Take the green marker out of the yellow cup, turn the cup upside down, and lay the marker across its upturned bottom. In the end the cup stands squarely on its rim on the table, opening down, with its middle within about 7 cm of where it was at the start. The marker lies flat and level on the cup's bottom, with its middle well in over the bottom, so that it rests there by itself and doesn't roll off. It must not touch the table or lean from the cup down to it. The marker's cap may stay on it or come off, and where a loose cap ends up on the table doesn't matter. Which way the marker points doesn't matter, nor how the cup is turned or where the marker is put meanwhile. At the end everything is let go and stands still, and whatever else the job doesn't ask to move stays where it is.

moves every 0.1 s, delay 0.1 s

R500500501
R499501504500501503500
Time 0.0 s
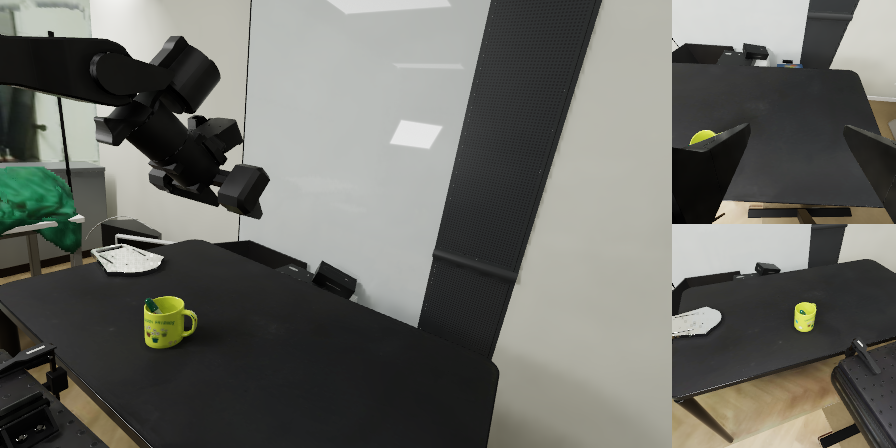C516 R463531374540564565586498450086

R498503509500502506500
R496505514500503508500
R494507519501504510500
R492509523500504512500
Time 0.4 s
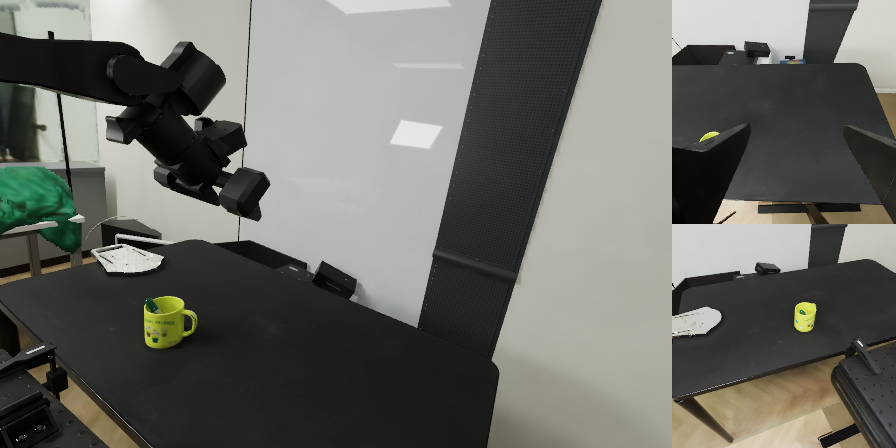C516 R462533378536567564585504447086

R491511526500505514500
R489513529499507516500
R486516532499508517500
R483519534498509518500
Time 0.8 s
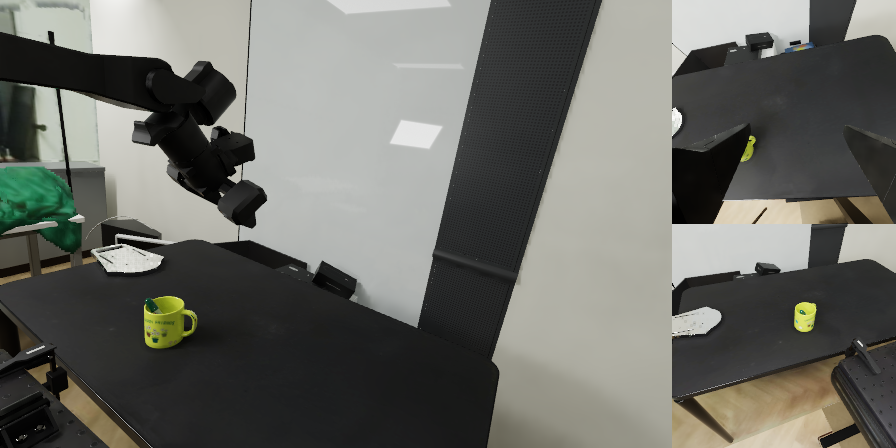C516 R458538389528574561578520440086

R481522536497510518500
R478526537496511518500
R474529536495512518500
R472531535494514518500
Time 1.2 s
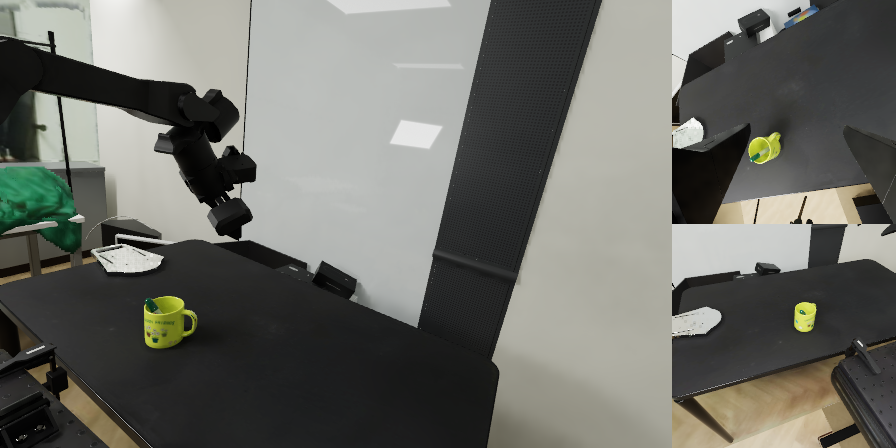C516 R450547403518582554561533428086

R469534534493514517500
R466537532492514516500
R464539529492515515500
R463541526491516514500
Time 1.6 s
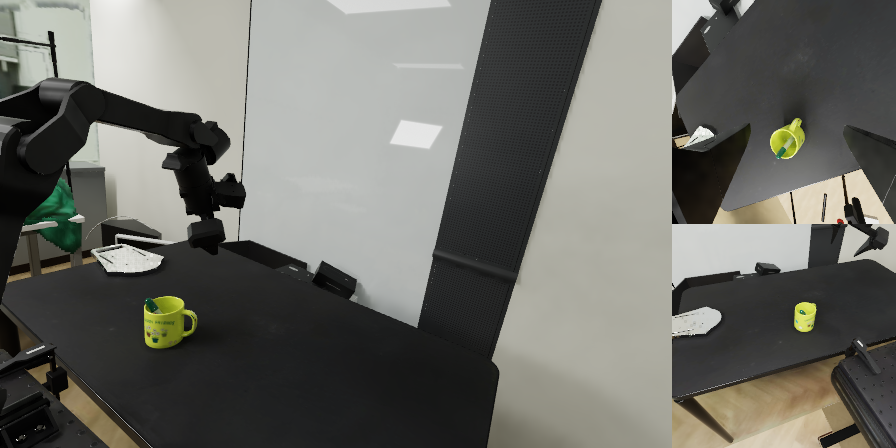C516 R437562416508590542538536415086

R462541523491516512500
R462542519491515510500
R462542515491515509500
R463541511491515508500
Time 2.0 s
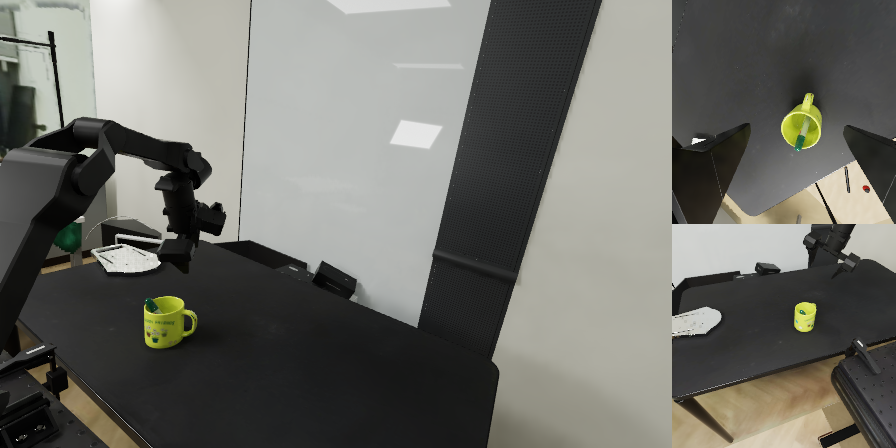C516 R422579425502596529513529405086

R466539508491514507500
R468537506492513505500
R472534503493512504500
R475531501494510503500
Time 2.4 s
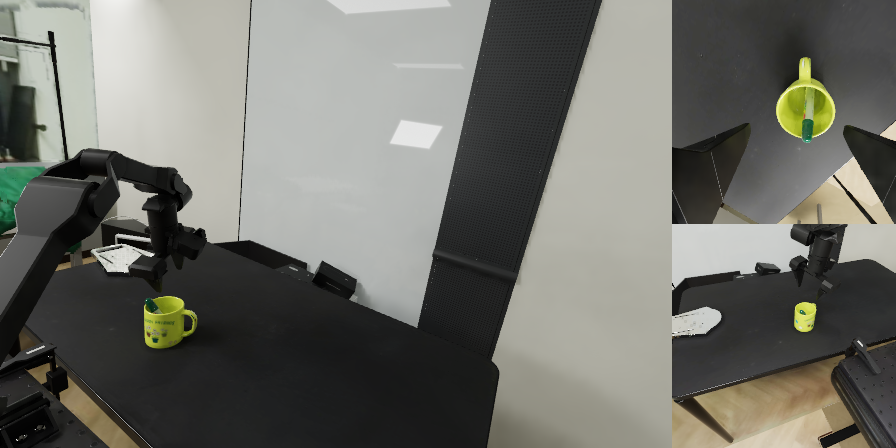C516 R409595427499598518493518402086

R479526500494509502500
R484521499495507501500
R488514499497506501500
R493508499499503501500
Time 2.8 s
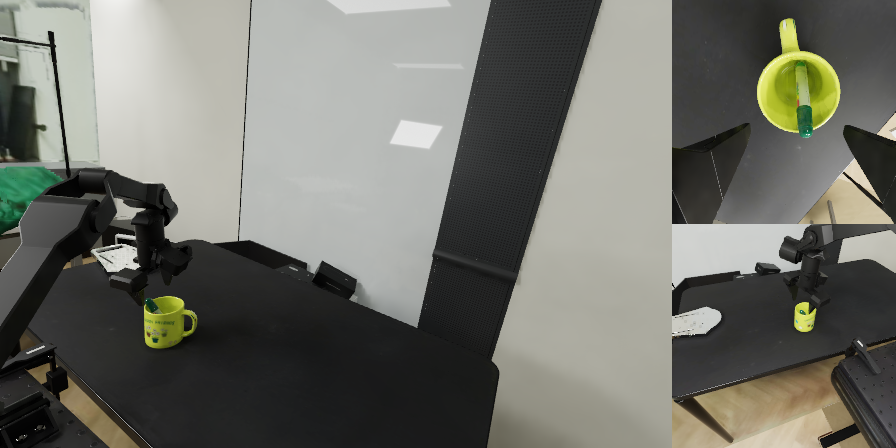C516 R401605427499599511482510402086

R497503500
hold
hold
hold
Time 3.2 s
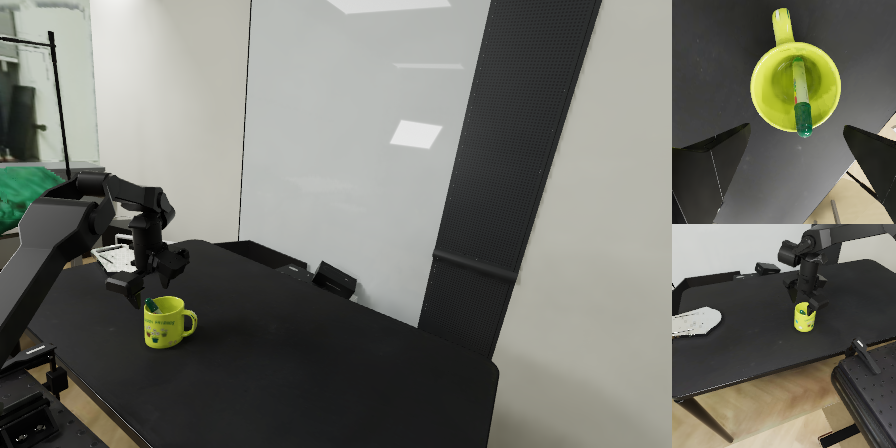C516 R400606427499599510480510403086

hold
R500501498499497499460
R500503496497494499460
R500503496497493499460
R500503497498495499478
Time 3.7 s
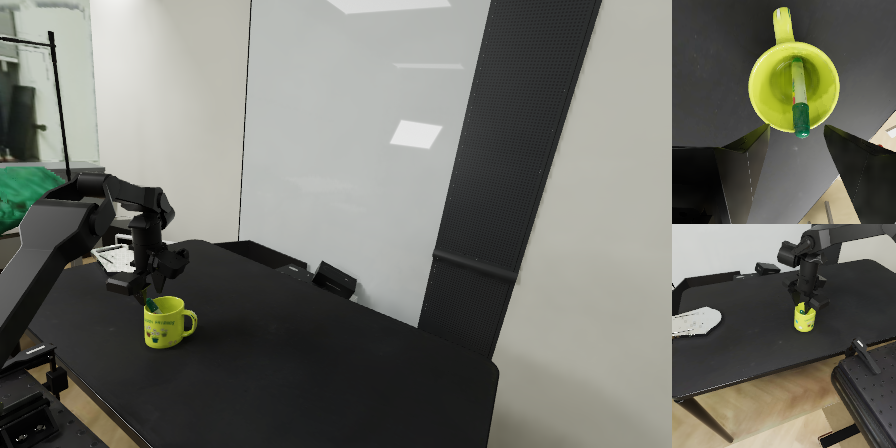C516 R400607426499600508485508402039

R500503498
R500504499
R500505499
R500504500
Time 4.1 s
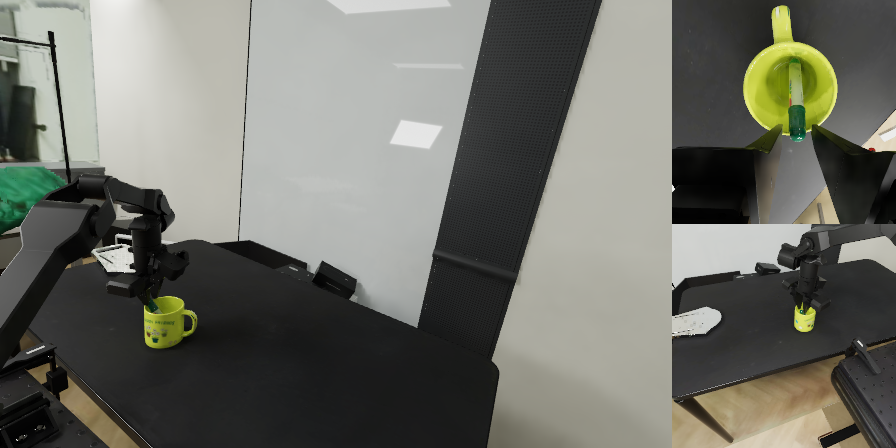C516 R400608425499600507488507401027

R500504500
R500505499
R500503499499500500482
R500502499499500500482
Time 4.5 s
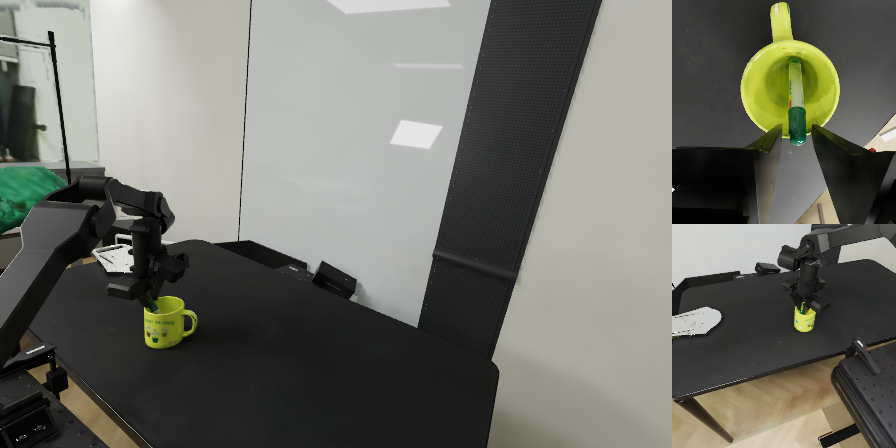C516 R400609425499600507488506401021

R500500501500500500493
hold
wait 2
R494485498504494499505
R487470495507487499500
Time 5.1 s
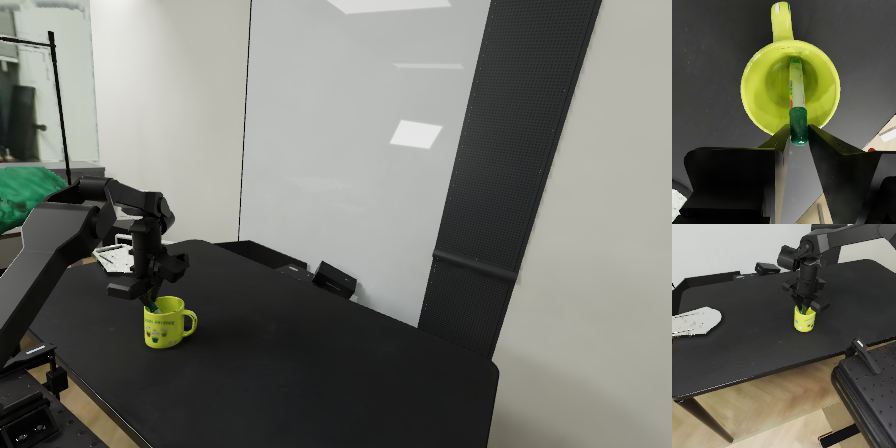C516 R400609425499600507489507401014

R484463490509484498500
R485462488510484497500
R489468485510484496500
R491471483510484496500
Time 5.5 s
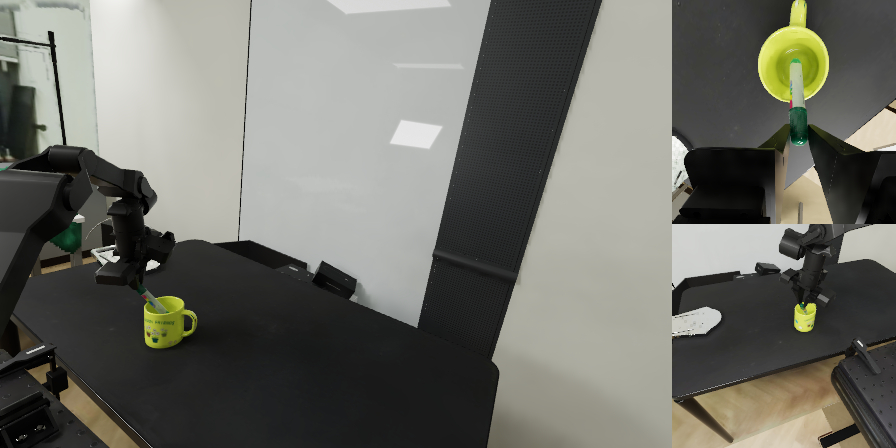C516 R394595421499598518510518402014

R499482485507488497500
R506491488504493497500
R510495489503495498500
R510494489503495498500
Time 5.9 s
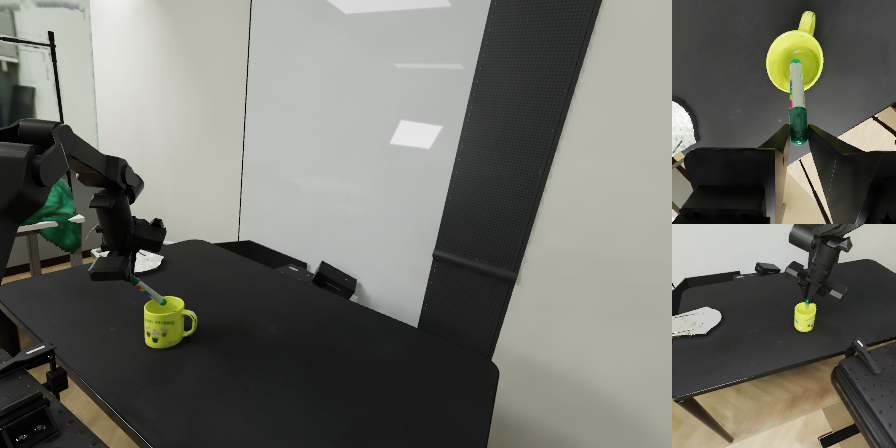C516 R394588416500596527525526407014

R509494489504495498500
R508495491503496498500
R508497491502496498500
R509498490502496498500
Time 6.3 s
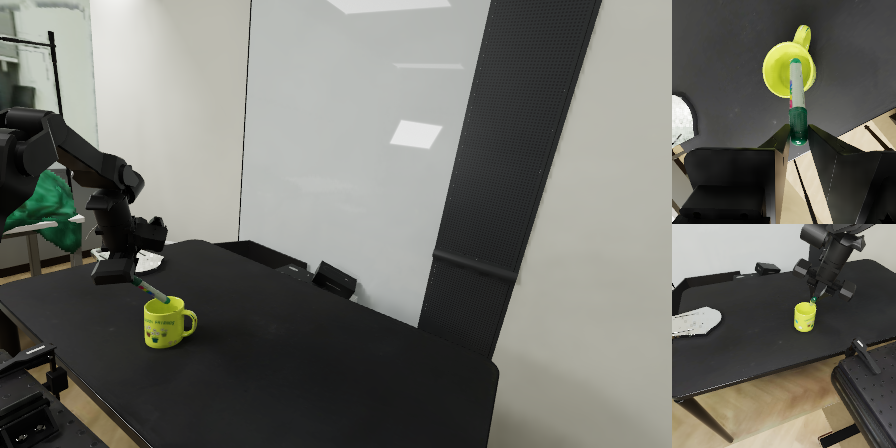C516 R397586412500595531532529410014

R511499490502497499500
R511499490502497499500
R510498490502497499500
R510499490502497499500
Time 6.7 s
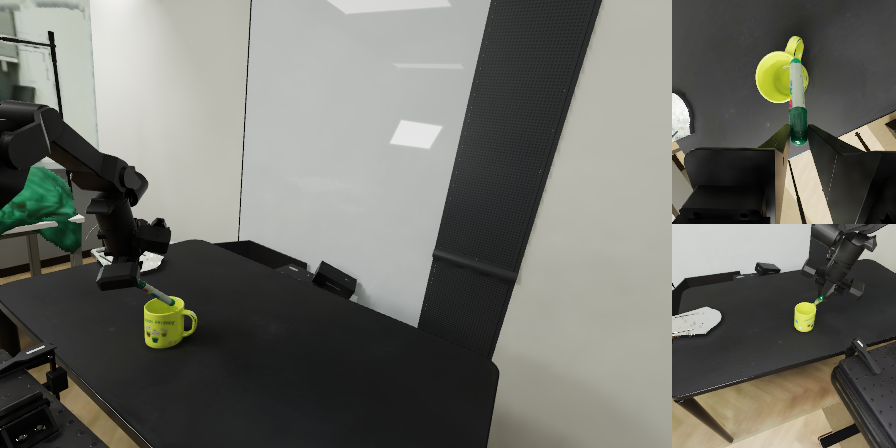C516 R402586408501594533537530412014

R509498491502498499500
R505499494
R505499496501499499500
R506500495501498499500
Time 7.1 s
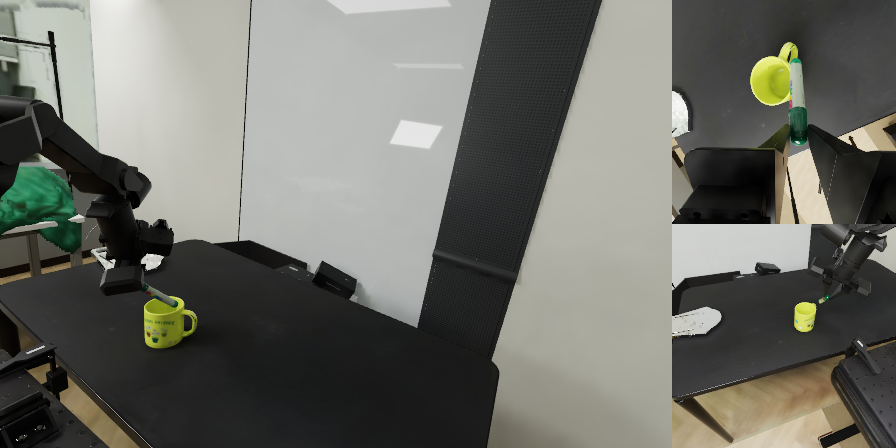C516 R405586405500594535539532414014

R507500494
R506499495502499499500
R505500495
R505500495501499499500
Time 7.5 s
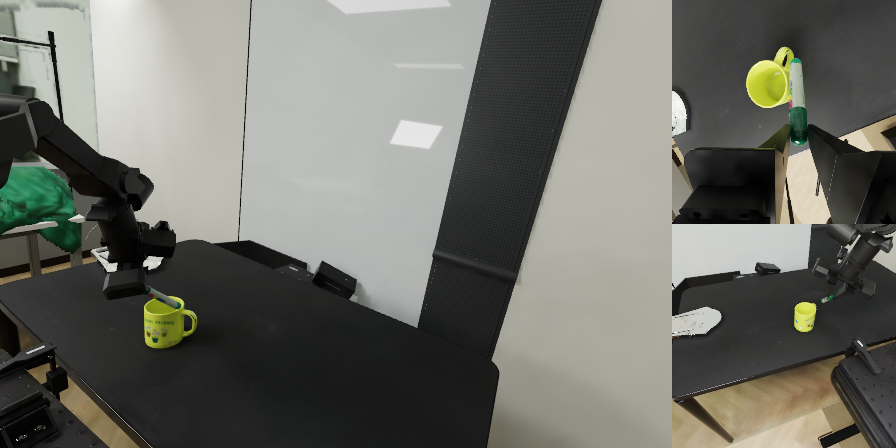C516 R407586402501593536541533415014

R504499496
R504499497501499500500
R503499497
R503500497501499500500
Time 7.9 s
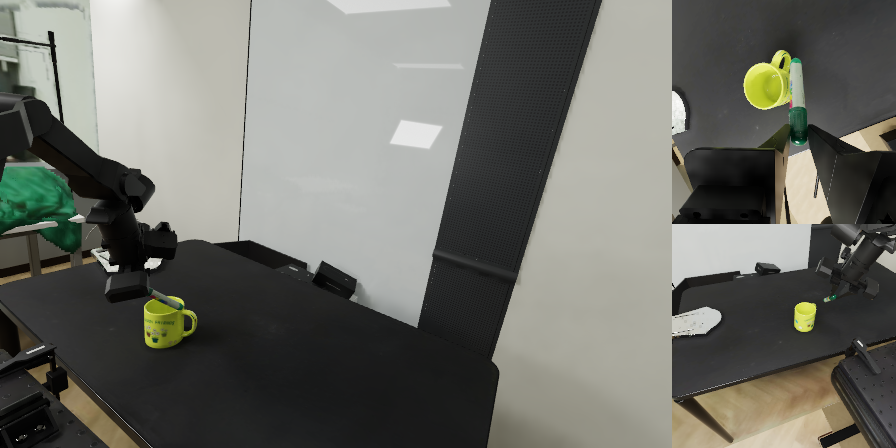C516 R409586401501593537542533416014

R503500497
R503500497500499499500
R503499497
R503499497501499500500
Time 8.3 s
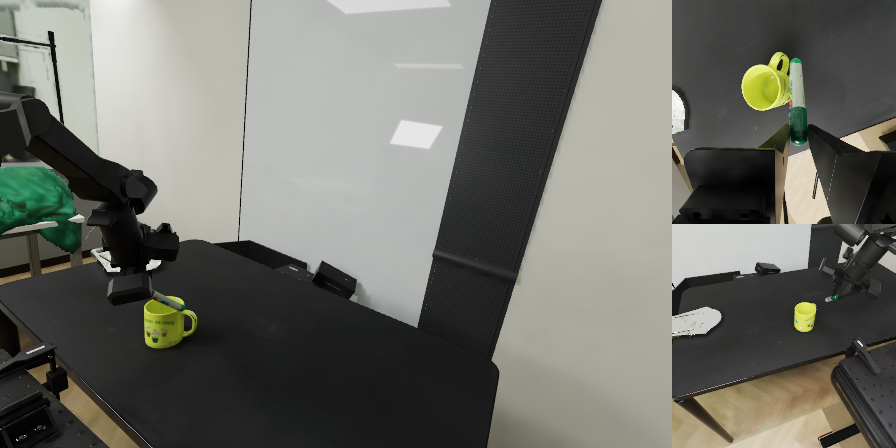C516 R410586400501593537543533416014

R503500497
R503500497501499500500
R503499497
R503499497
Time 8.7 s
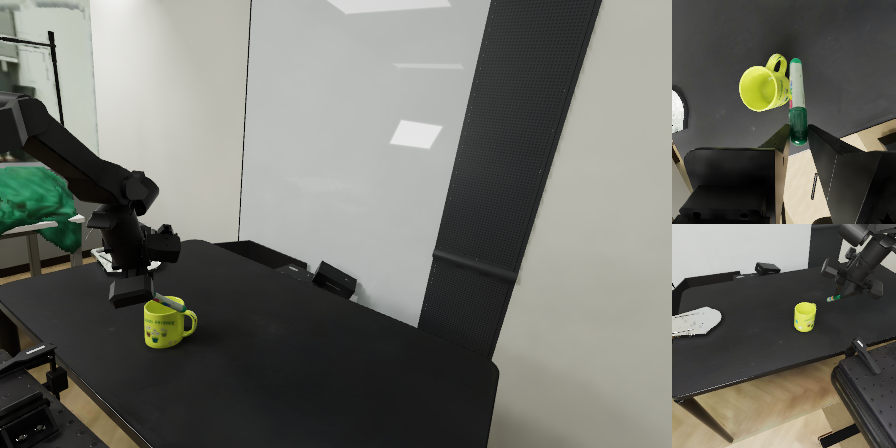C516 R412586398501592538544534417014

R502499499
hold
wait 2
R500500501501499499500
R501504504501497499500
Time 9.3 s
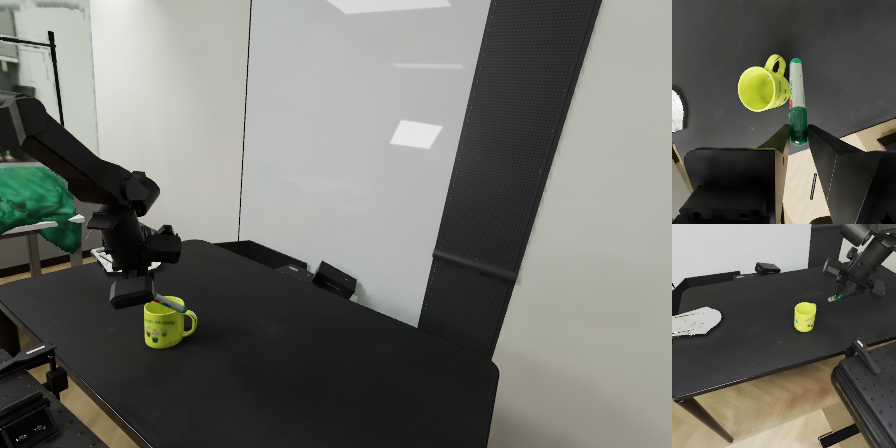C516 R412586398501592539545534417014

R504510507502496498500
R507515510503494497500
R509519512505493495500
R511522514506492494500
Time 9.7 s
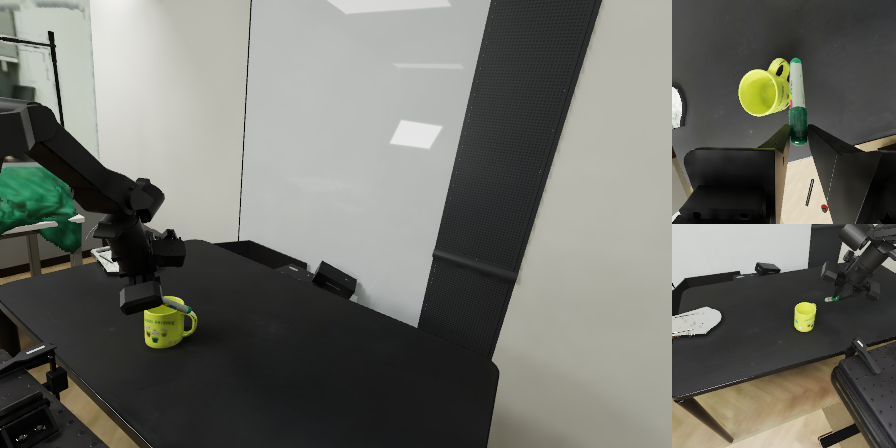C516 R414590401502591542551535422014

R513525514506490493500
R516528513506489492500
R517529512507489491500
R518530510508488490500
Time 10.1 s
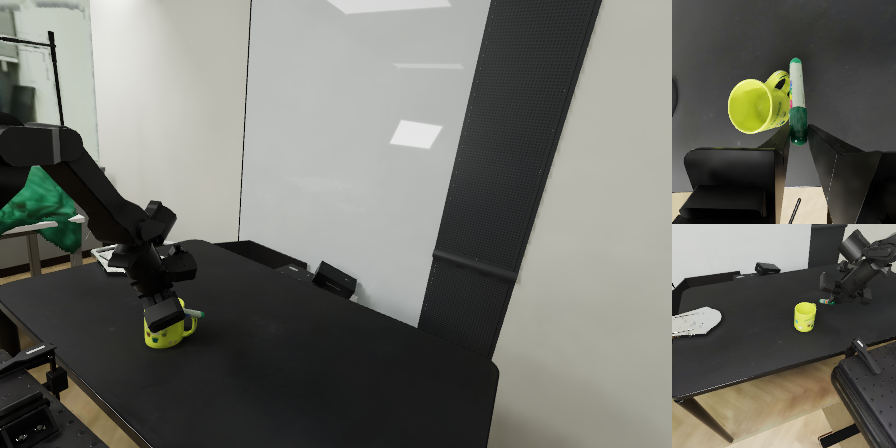C516 R420600406504587550565536433014

R519529508508488489500
R521529505507488487500
R520527502507489486500
R520525499507489486500
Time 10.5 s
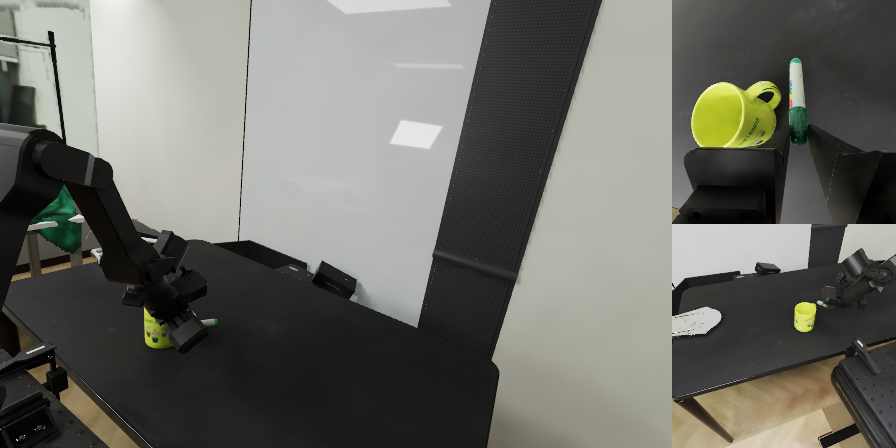C516 R427612408507580560580531449014

R520522496507489486500
R519519494507490486500
R517517492506491486500
R515514491505492486500
